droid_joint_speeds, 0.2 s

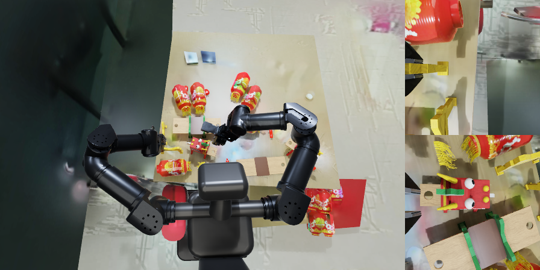R joints -96 -31 108 -112 -106 55 -19, 362 -26 251, 10 27 -96, 94 -35 0, 21. L joints -111 51 -150 -118 -136 -39 25, 351 303 157, -1 0 -100, 100 -3 -1, 12. Camera 32 51 1326, 32 0 -95, -3 -100 -1

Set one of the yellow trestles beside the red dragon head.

[0.00, 0.00, 0.00, 0.00, 0.00, 0.00, 0.00, 0.79, -0.56, -0.06, 0.02, -0.63, 0.06, -0.26, 0.22, 1.00]
